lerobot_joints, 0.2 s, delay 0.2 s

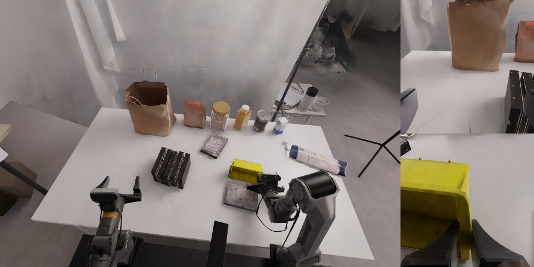R joints 37 111 -10 16 -64 6, 319 -243 44, 87 7 -49, 4 -100 -7, 9. L joints 5 1 -3 4 15 -3, 184 325 205, 98 11 -15, 11 -99 -5, 100. Camera -117 25 871, 64 3 -77, 8 -100 2
{"right_j1.pos": 36.5, "right_j2.pos": 111.1, "right_j3.pos": -10.3, "right_j4.pos": 16.2, "right_j5.pos": -64.0, "right_j6.pos": 5.6, "right_grip.pos": 9, "left_j1.pos": 4.5, "left_j2.pos": 1.4, "left_j3.pos": -3.4, "left_j4.pos": 3.6, "left_j5.pos": 14.8, "left_j6.pos": -2.7, "left_grip.pos": 100}

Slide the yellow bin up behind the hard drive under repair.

{"right_j1.pos": 36.9, "right_j2.pos": 110.7, "right_j3.pos": -10.4, "right_j4.pos": 17.0, "right_j5.pos": -63.0, "right_j6.pos": 4.9, "right_grip.pos": 24, "left_j1.pos": 4.5, "left_j2.pos": 1.4, "left_j3.pos": -3.4, "left_j4.pos": 3.6, "left_j5.pos": 14.8, "left_j6.pos": -2.7, "left_grip.pos": 100}
